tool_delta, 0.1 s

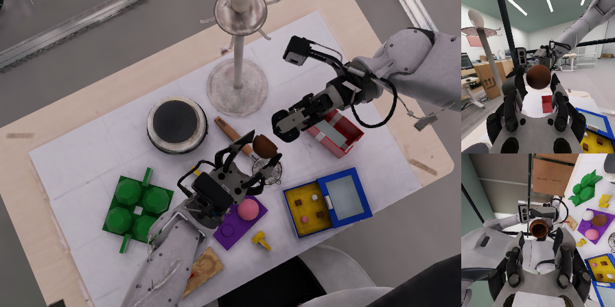R 85 754 180, -87 7 -49, 0 99 15, 61. L 60 763 151, 64 -39 66, 74 10 -66, 48. Camera 1024, 0 98 18, 100 0 0

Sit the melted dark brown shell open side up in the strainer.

R493500512501500501501 L500500500500500500495
